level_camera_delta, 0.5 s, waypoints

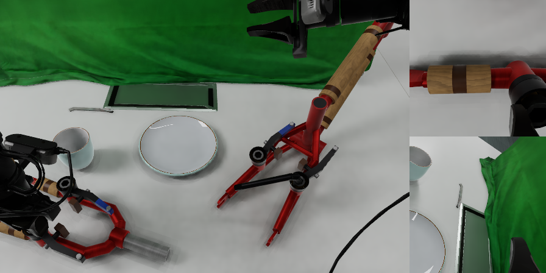R 92 231 470, -90 35 27, 1 -59 81, 34. L -265 459 211, 1 100 -8, 96 -3 -27, 32. Camera 536, 3 75 67, 100 -3 0

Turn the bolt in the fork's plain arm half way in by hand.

R500500500500500500499 L499506501497402509493
